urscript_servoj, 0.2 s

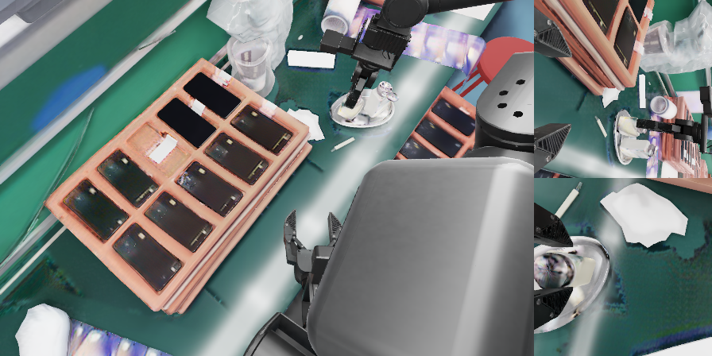R joints -63 -103 87 -114 -93 58 -8, 231 -522 90, 6 -3 -100, 16 -99 4, 47. L joints -19 42 -89 -139 27 30 31, 165 -145 150, 42 -81 -40, -89 -45 -3, 77. Camera 163 56 844, 18 -30 -94, -86 -52 0
servoj([-1.1043, -1.8037, 1.5260, -1.9901, -1.6152, 1.0204, -0.1418]) # right
rq_move(144) # right
servoj([-0.3394, 0.7268, -1.5498, -2.4323, 0.4668, 0.5260, 0.5467]) # left
rq_move(74) # left

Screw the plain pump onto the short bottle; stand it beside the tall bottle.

servoj([-1.1197, -1.8303, 1.5013, -2.0112, -1.6237, 1.0606, -0.1347]) # right
rq_move(80) # right
